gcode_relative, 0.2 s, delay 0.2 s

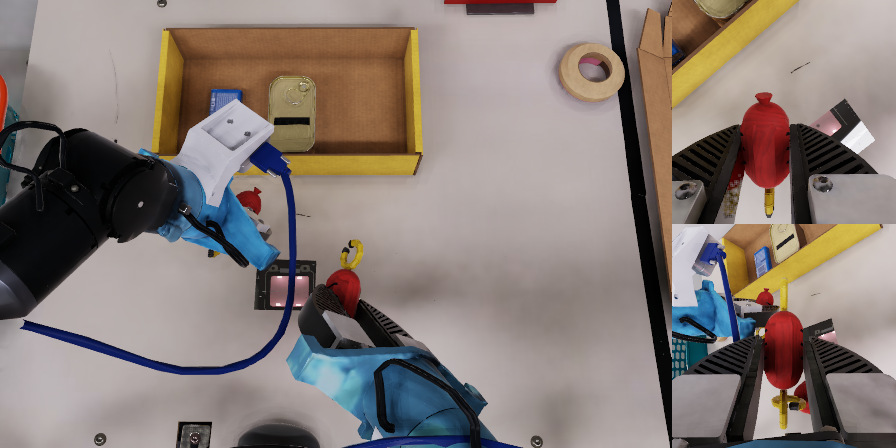R 185 -30 353, 62 38 -69, -19 -78 -60, 27. L 300 79 230, 19 -22 -96, -63 -78 5, 27. Camera 122 -29 834, 27 1 -96, 0 -100 -1

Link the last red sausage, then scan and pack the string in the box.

T1 G91 G1 X0.0 Y0.0 Z0.0 A0.0 B0.0 C0.0 S0.0
T2 G91 G1 X5.3 Y-8.2 Z6.4 A-4.5 B3.2 C11.2 S0.0
